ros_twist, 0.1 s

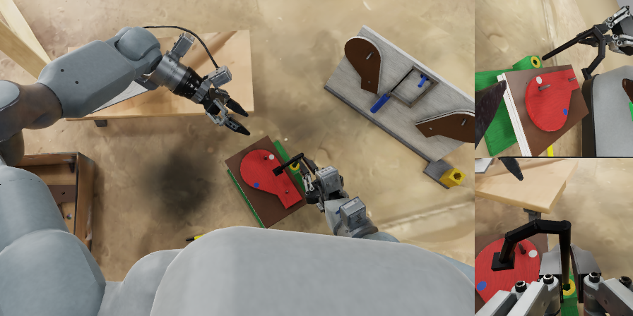R 309 -87 224, 71 46 -53, 54 -84 0, 10. L 374 43 243, -35 -85 -40, -65 -9 76, 100. Camera 103 41 1190, 20 2 -98, 11 -99 0

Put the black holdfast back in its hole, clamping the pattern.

right_twist: {linear: {x: 0.012, y: -0.011, z: -0.061}, angular: {x: 0.00, y: -0.01, z: -0.14}}
right_gripper: {position: 0.000}
left_twist: {linear: {x: 0.000, y: 0.000, z: 0.000}, angular: {x: 0.00, y: 0.00, z: 0.00}}
left_gripper: {position: 0.101}
